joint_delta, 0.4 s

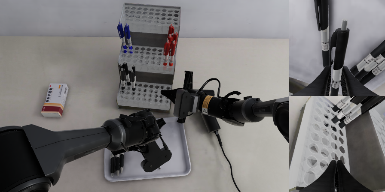R joints 14 127 -56 -57 -49 -24, 423 -36 75, 45 80 -38, 74 -11 66, 0. L joints -53 113 -67 18 48 79, 260 48 59, 22 12 -97, -58 82 -3, 13. Camera 12 5 718, 52 4 -85, 4 -100 -2

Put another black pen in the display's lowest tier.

R500505504495509505500 L543445564490356376487
